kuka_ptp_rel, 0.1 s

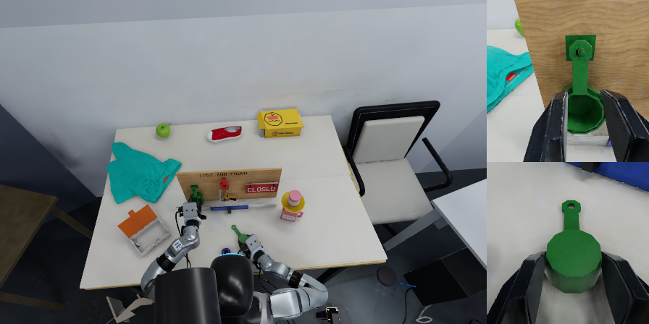R joints -22 -45 50 -24 45 16 -25, 277 -37 16, 75 50 -43, 56 -83 0, 42. L joints -43 55 -25 -24 -76 29 57, 393 155 175, 97 2 -24, 2 -100 0, 26. Camera -82 -23 1177, 55 -2 -84, -5 -100 -1

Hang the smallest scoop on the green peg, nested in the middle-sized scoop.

R: PTP_REL {A1 -0.12, A2 -0.27, A3 -0.28, A4 -0.75, A5 0.61, A6 0.48, A7 -0.29}
R: GRIP(32.0)
L: PTP_REL {A1 0.39, A2 0.03, A3 0.18, A4 -0.28, A5 0.16, A6 -0.44, A7 -0.30}
L: GRIP(26.8)
